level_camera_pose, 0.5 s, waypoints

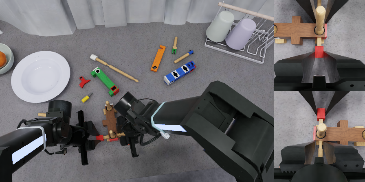R -54 721 130, -43 90 -8, -20 -1 98, 19. L -128 720 119, 47 88 7, 18 -2 -98, 18. Camera 756, 1 92 38, 100 -1 0
R487680282457590492480499598019 L468680280547588507518498402018

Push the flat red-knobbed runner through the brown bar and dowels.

R487680282457590492480499598018 L472680281546589507518498402000
